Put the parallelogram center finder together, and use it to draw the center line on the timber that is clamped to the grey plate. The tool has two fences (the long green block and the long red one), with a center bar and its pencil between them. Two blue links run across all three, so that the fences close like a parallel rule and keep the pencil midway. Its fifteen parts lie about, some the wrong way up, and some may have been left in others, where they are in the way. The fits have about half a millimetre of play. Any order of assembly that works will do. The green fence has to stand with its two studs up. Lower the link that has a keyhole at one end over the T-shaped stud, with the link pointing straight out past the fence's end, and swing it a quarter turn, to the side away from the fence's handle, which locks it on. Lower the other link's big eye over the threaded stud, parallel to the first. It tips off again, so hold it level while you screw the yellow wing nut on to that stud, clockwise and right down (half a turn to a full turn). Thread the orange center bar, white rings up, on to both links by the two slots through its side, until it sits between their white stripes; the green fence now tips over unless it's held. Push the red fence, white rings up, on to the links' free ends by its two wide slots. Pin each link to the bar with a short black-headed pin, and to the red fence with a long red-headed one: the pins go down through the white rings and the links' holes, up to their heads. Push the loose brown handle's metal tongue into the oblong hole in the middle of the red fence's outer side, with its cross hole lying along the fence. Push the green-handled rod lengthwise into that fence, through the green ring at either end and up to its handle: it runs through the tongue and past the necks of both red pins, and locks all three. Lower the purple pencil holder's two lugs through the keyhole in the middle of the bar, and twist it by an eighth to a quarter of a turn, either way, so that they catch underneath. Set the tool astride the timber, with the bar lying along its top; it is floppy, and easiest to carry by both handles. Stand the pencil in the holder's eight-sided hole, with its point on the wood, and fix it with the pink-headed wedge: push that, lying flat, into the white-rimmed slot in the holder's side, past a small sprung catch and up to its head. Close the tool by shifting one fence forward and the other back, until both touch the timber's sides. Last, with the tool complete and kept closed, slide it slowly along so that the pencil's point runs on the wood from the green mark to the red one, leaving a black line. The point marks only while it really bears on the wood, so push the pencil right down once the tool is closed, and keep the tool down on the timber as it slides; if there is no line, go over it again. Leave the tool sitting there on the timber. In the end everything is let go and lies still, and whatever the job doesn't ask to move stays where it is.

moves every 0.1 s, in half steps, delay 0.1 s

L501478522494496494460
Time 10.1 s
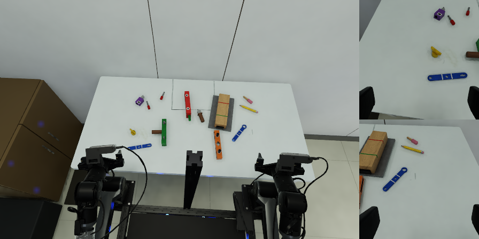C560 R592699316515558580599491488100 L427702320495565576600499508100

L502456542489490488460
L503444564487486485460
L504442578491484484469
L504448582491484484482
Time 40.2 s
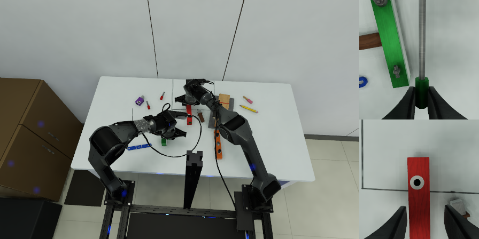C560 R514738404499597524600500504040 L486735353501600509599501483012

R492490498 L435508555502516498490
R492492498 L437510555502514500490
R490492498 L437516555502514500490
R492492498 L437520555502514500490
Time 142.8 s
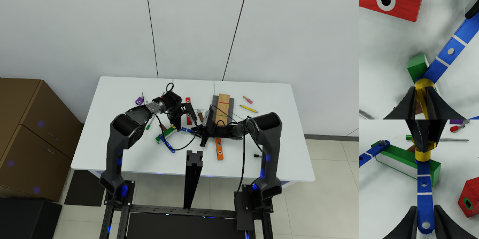C560 R515745367415547525529501596018 L493739375499600501522501403011

L496492494498604502500
L494492496498604502500
L494492496498606502500
L492492498498606502500
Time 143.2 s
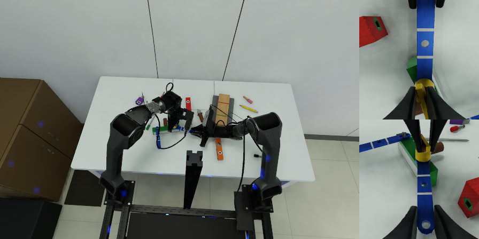C560 R515745367415547525529501596018 L494739375499600501464501407011

L492492500500584502500
L492492500500564502500
L492492502500544502500
L492492502498534502500
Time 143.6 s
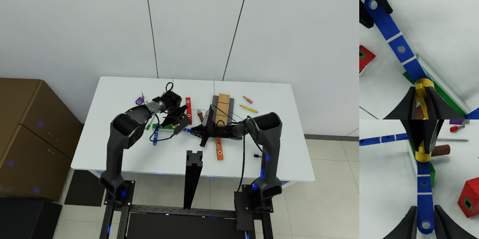C560 R515745367415547525529501596018 L494739374500600501425500433011

L492492502498520502500
L492492502498510502500
L492492504
L492492504
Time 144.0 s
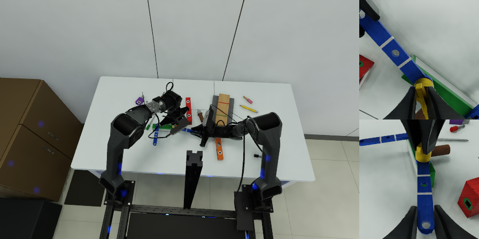C560 R515745367415547525529501596018 L494739374499600501418500443011

L492492504
L492492504
L494492502
L500496498
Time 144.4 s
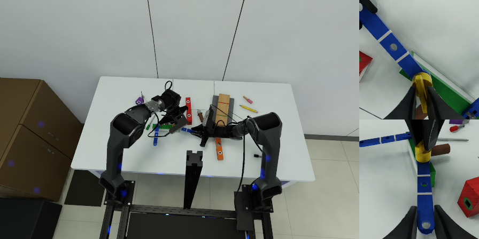C560 R515745367415547525530501596018 L492739375499600500418499442011

L506498494
L506498496
L506498496
L506498496
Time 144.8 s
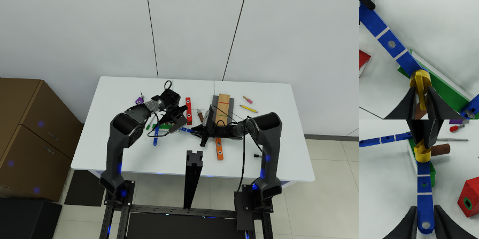C560 R515745367415547525530501596018 L492739375498600500418499442011

L504498498
hold
hold
hold
L500500500500500498514
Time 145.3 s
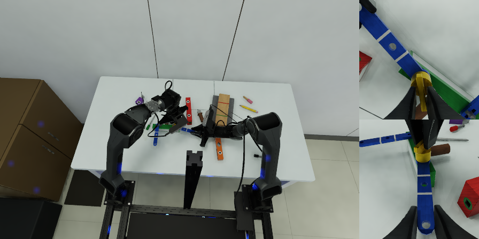C560 R515745367415547525530501596018 L493739375498600500418499443011

L500500500500500498514
L500500500500500500507
hold
hold
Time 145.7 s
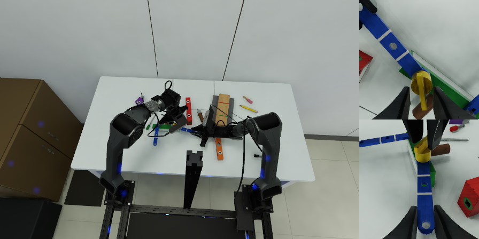C560 R515745367415547525530501596018 L493738375499600501418499443024

hold
L500484500
L500466498
L498456504502488500500
L498452510504478498500
L499462518506464496500
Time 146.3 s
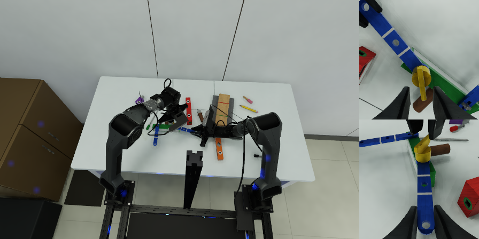C560 R515745367415547525530501596018 L493734376499600501419500441024

L495470524506458494500
L491476528506454494518
L491480530506452494518
L492482532506452494509
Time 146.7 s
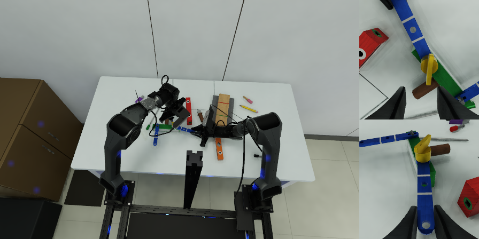C560 R515745367415547525530501596018 L492729379501600504434504425037

L494482532506452492500
L492484534506450492500
L492486534506450492500
L494488534506450492500
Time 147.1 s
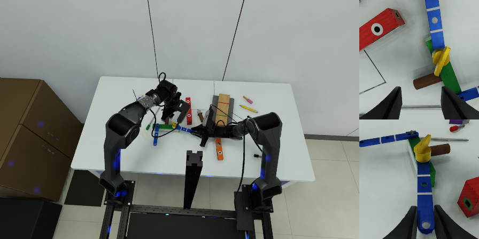C560 R515745367415547525529501596018 L491727383503600507455507411041

L494492534506452492500
L494494534504452492500
L492498534504452492500
L492502534504452492500
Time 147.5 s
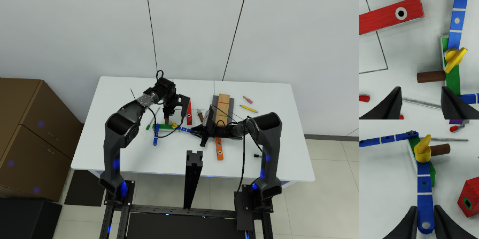C560 R515745367415547525529501596018 L490725386504599509480510402041

L494504532502450492500
L493506530502450492500
L493508528502450492500
L493510528502452494500
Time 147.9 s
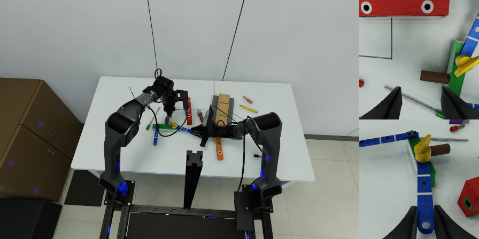C560 R515745367415547525529501596018 L488725389505599510507510401041

L493510528502452494500
L493510526500452494500
L491512524500452494500
L489514523500450494500
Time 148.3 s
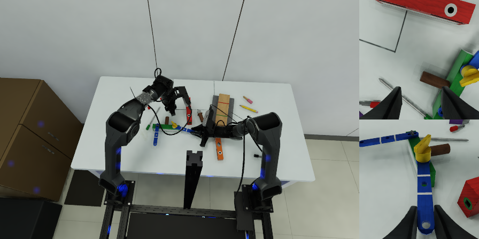C560 R515745367415547525529501596018 L487726391505599510532508406041

L489516519500450494500
L491518516500452494500
L491522514498452496500
L488528511496452496500
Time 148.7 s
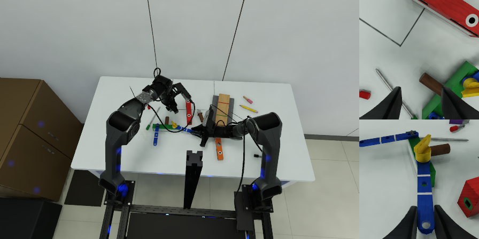C560 R515745367415547525529501596018 L486728393505599510556505417041

L486530507494452498500
L486530505496452498500
L488532503494452498500
L488534501494452498500
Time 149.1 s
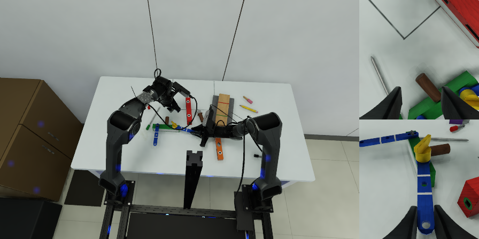C560 R515745367415547525529501596018 L485731392504600507575502434041

L488534499494450500500
L488534495494452500500
L490534492494452500500
L494526496496468500500
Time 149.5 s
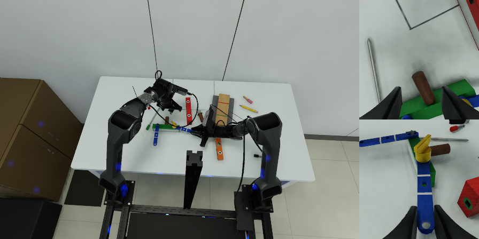C560 R515745367415547525529501596018 L484735390503600504590499456041

L494526496498472502500
L496524494498474502500
L496524494498472502500
L498520496498478502500
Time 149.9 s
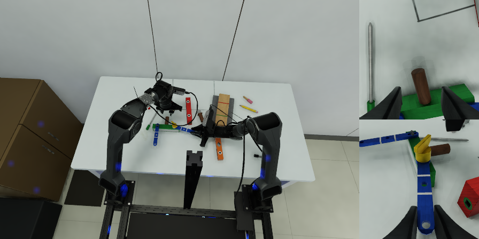C560 R515745367415547525529501596018 L483737389502600502596499472041

L498520496498478502500
L498522494498474502500
L498524490498472502500
L500520494500480502500
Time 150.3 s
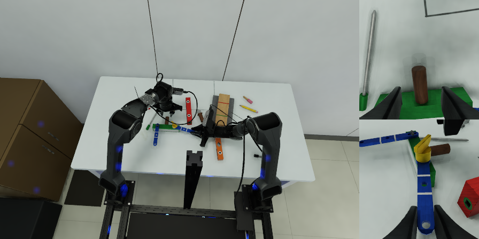C560 R515745367415547525529501596018 L483739387501600500599499485041

L500514500500490502500
L500510504
L500510504
L500508504
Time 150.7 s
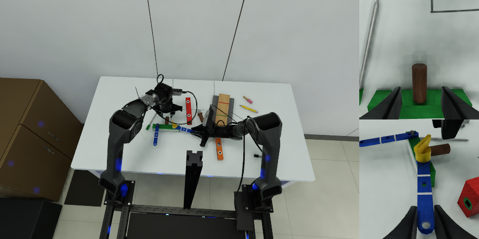C560 R515745367415547525529501596018 L483740386501600499600499492041

L500508504
L500506504
L500504504
hold
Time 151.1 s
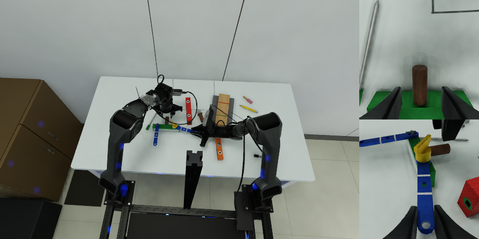C560 R515745367415547525529501596018 L483741386500600499600500492041

hold
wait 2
L498516500
L496528502500498498500
L494532500
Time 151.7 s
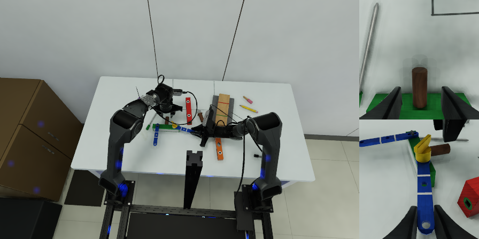C560 R515745367415547525529501596018 L483742387500600500600500492041

L494532500
L494528500
L494524502
L494516500
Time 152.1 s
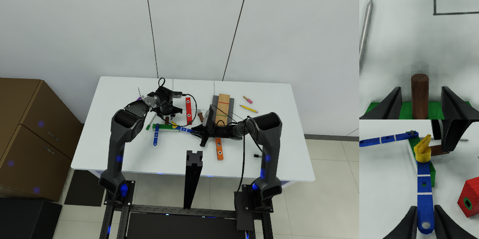C560 R515745367415547525529501596018 L483747387500600500600500492041

L494514500
L494516500
L494514500
L494514500
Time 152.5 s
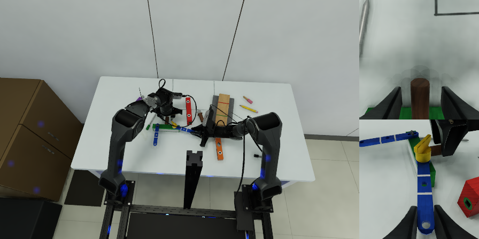C560 R515745367415547525529501596018 L483749387500600500600500492041

L494514500
L494510498
L494506498
L494504498
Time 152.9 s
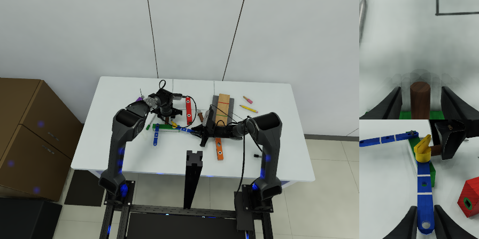C560 R515745367415547525529501596018 L483751387500600500600500492041

L494502500
L494502500
L496502500498498500490
L496502498498498500490
L498502498498500500495
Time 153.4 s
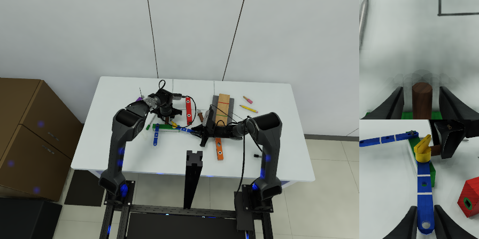C560 R515745367415547525529501596018 L482751387500600500600500492035

hold
hold
hold
L500500498500500500467
L500500498500500500467
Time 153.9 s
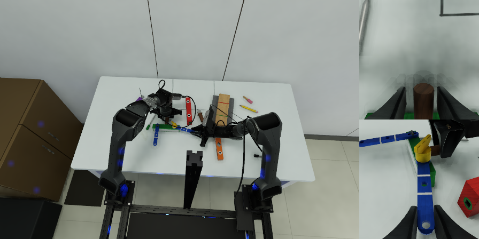C560 R515745367415547525529501596018 L482751387500600500600500493026

L500500498500500500481
L498500500500500500481
L498500500500500500481
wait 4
L492500492500484500490
L485500487500468500490
L479502481498456500490
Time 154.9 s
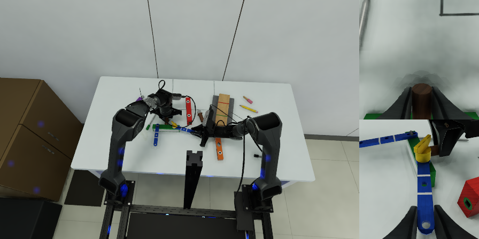C560 R515745367415547525529501596018 L482751387501600501600499496020

L479500479498452500490
L481500479498450500490
L481500477498450500490
L485500477500450500490
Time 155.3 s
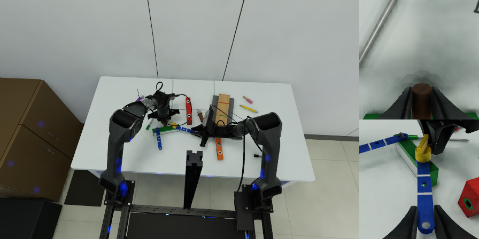C560 R515745367415547525529501596018 L479752383501600500598499522020

L487500475500450500490
L489500475500450500490
L491500472500450500490
L495500472500452500490
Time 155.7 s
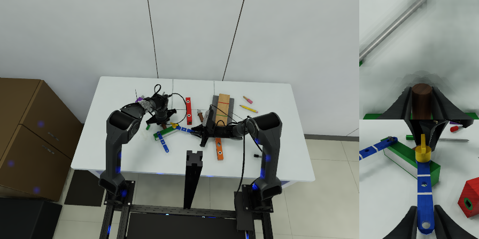C560 R515745367415547525529501596018 L477752379501600500588499547020

L495500472500452500490
L497500472500452500490
L501500472500452500490
L503500472500450500490
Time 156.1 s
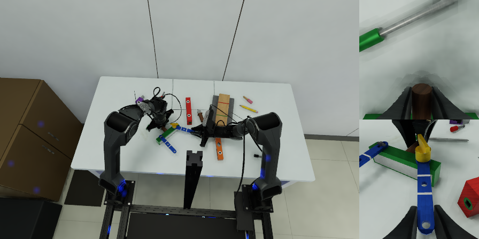C560 R515745367415547525529501596018 L476752375501600500572499569020

L503500472500450500490
L503500480500466502490
L503500482500470502490
L505500482500472502490
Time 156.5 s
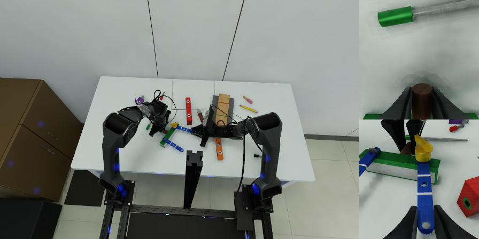C560 R515745367415547526530501596018 L476752371501600500554499584020

L505500482500470500490
L505500482500470500490
L507500482500470500490
L507500480498468502490
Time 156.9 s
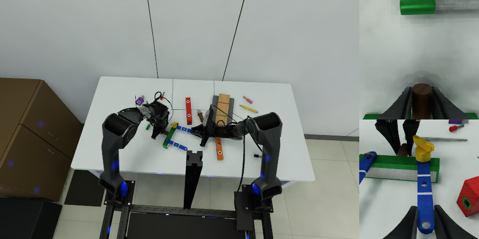C560 R515745367415547526530501595018 L477752368501600501541499591020

L505500484498476502490
L504500490500484502490
L502500494500492502490
L500500496
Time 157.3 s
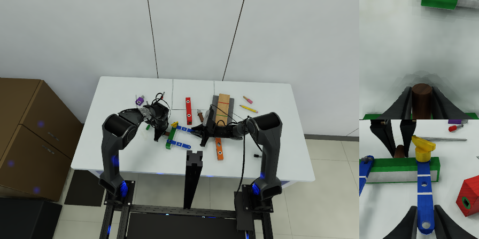C560 R515745367416547526530501595018 L478752367501600501530499596020

hold
hold
hold
hold
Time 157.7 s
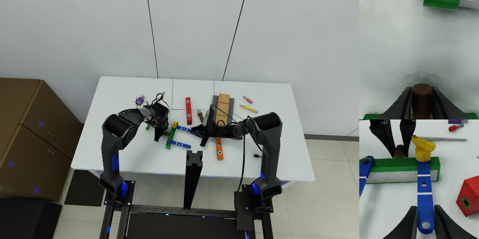C560 R515745367416547526530501595018 L478752366501600501529499596020

hold
hold
L500500498498502500516
L500500498498502500516
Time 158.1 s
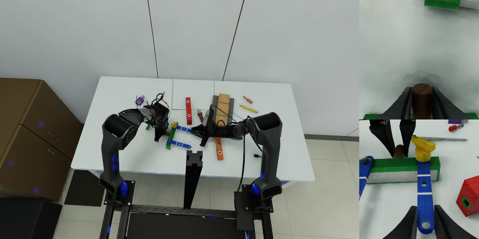C560 R515745367416547526530501595018 L478752366500600501528499596021

L500500498498502500512
hold
hold
hold
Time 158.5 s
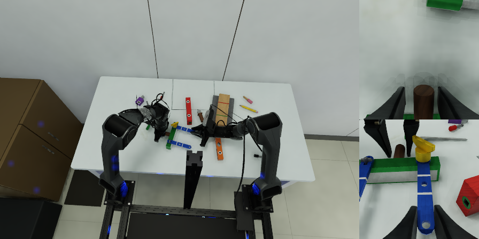C560 R515745367416547526530501595018 L478752366500600500528500596034

hold
L500482502
L500464500502498500500
L502442502
L504426506
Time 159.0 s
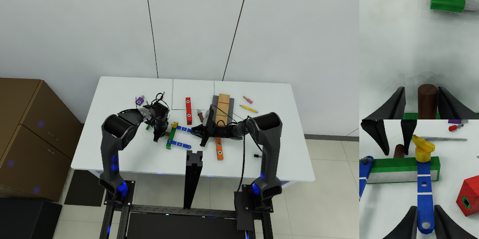C560 R515745367416547526530501595018 L477750365499600499529501596034

L506432506504512498500
L508442506502526498500
L510452506502540498500
L512456505502544498500
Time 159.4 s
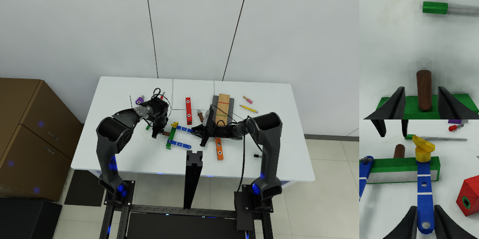C560 R515745367416547526530501595018 L477740366499600500536501593034

L514458505504546498492
L516458507504548498492
L518460507504548498495
L518460509504548498500
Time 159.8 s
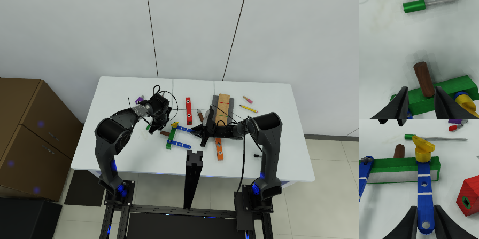C560 R515745367416547526530501595018 L478735366499600500559501581027

L518464507504548496500
L518464509504548496500
L520468509504548496500
L520470509504548498500
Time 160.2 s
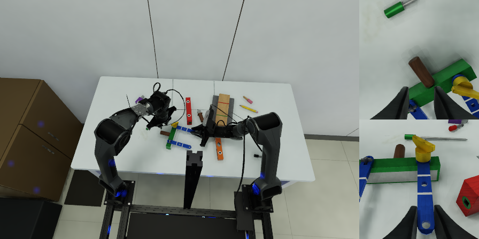C560 R515745367416547526530501595018 L479731367499600500578501562026

L520472509504548498500
L520474509502548498500
L520478509502548498500
L522482507502548498500
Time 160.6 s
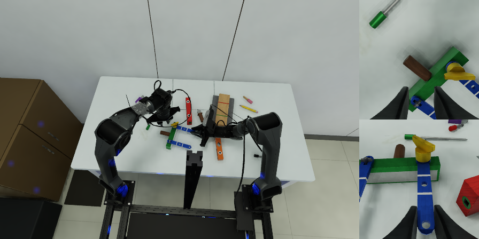C560 R515745367416547526530501595018 L481727368499600500592500539026

L522486507502548498500
L522488509502548496500
L522492509502548496500
L522494509502548498500
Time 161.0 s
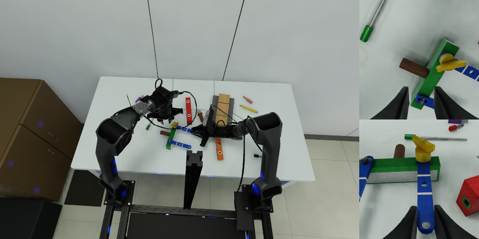C560 R515745367416547526530501595018 L483725369500600500599500514026

L522494509502548498500
L522496509502548498500
L522498509504548498500
L522500509504548496500
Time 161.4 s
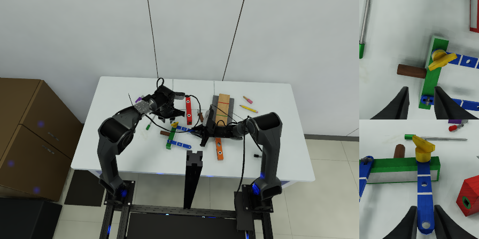C560 R515745367416547526530501595018 L485725370500600499599500487026

L522500509502548496500
L525502511504548496500
L525504511504548496500
L525506511504548496500
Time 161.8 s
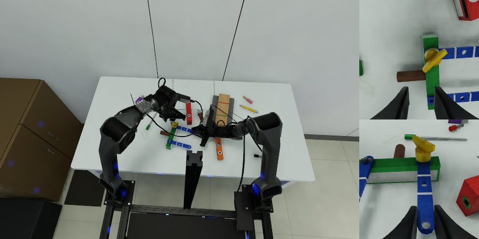C560 R515745367416547526530501595018 L487727371500600499592500461026

L525508511504548496500
L525508513504548496500
L525510513506548496500
L527510515506546494500
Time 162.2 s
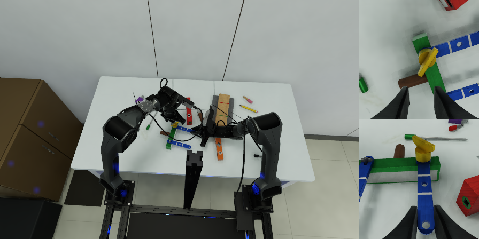C560 R515745367416547526530501595018 L488729371499600497578499438026

L523506513506532494500
L523506513506530494500
L523506513506532494500
L521506513506530494500
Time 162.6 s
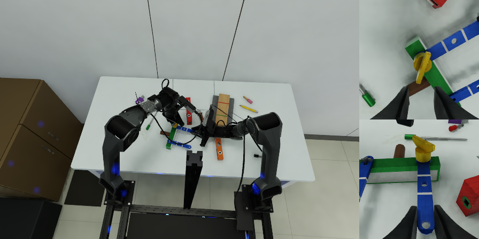C560 R515745367416547526530501595018 L489731372498600497564499423026

L519506513506534494500
L519508513506538494500
L517504513506528494500
L515502511504516494500
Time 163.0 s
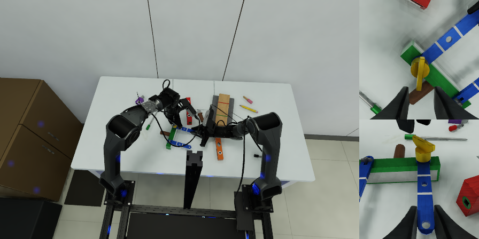C560 R515745367416547526530501595018 L490733372498600497548498412026

L513498511504504494500
L513496511504500494500
L513494511506500494500
L511494512506500494500
